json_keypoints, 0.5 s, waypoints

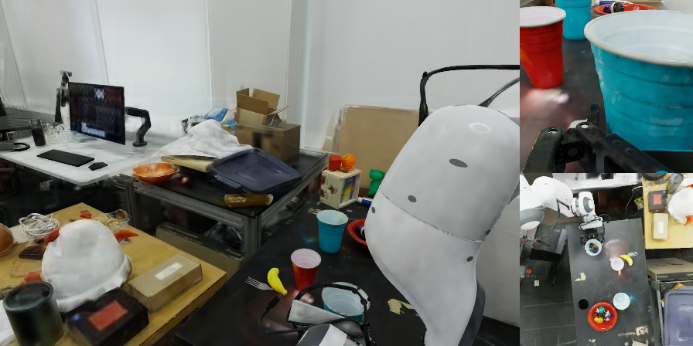R 512 121 39, 36 -90 -26, -93 -37 1, 87. Camera 240 606 588, 71 -61 -35, -65 -76 1
{"arm": {"points": [469.3, 228.3, 70.1, 562.1, 140.8, 38.5, 462.8, 100.7, 39.3]}}

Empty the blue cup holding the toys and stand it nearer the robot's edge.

{"arm": {"points": [468.5, 229.1, 75.2, 561.1, 141.6, 42.8, 461.7, 101.9, 42.9]}}
